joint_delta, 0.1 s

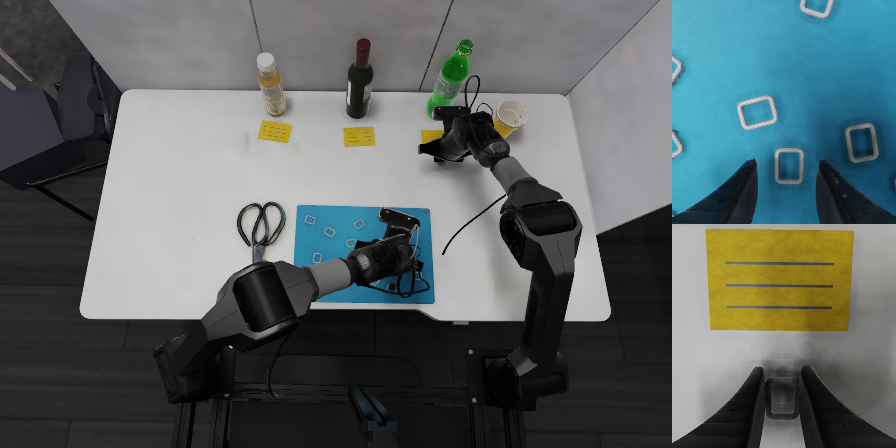R joints 12 136 -105 -5 50 12, 510 -218 23, 24 1 -97, 2 -100 0, 18. L joints -64 126 -88 16 49 -55, 245 -72 39, 22 -5 -97, -31 -95 -2, 32. Camera 40 47 912, 30 -1 -95, 2 -100 1

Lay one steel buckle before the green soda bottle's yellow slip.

R496498499496513506486 L500501497501499499499
